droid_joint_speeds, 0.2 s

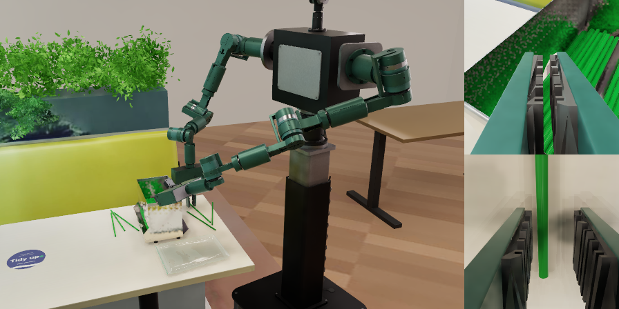R joints -74 74 64 -82 21 90 -50, 395 -258 18, 1 0 -100, 100 -5 1, 20. L joints 19 105 -131 5 -29 33 91, 610 -82 170, 30 -85 -43, -94 -34 0, 5. Torso joints 124. Base. Camera 1219 1362 896, -50 -79 -34, -84 54 0

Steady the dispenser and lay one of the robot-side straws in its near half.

[0.00, 0.00, 0.00, 0.00, 0.00, 0.00, 0.00, 0.85, 0.00, 0.00, 0.00, 0.00, 0.00, 0.00, 0.00, 0.96, 0.000, 0.000, 0.000, 0.00]
